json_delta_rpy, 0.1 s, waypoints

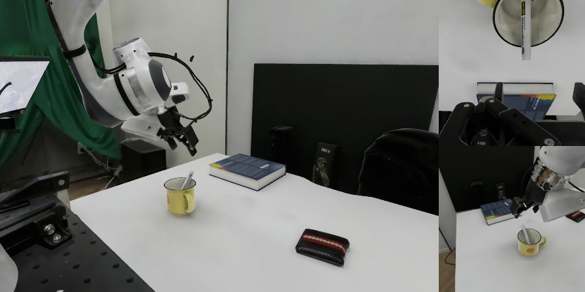R 557 376 184, 49 6 -87, -10 100 2, 80. Camera 46 -265 441, 69 67 -28, 69 -72 0

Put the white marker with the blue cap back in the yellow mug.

{"arm": {"position": {"x": -5.1, "y": -4.1, "z": 11.5}, "rotation": {"roll": -1.2, "pitch": 1.4, "yaw": 1.1}, "grip": 0.97}}
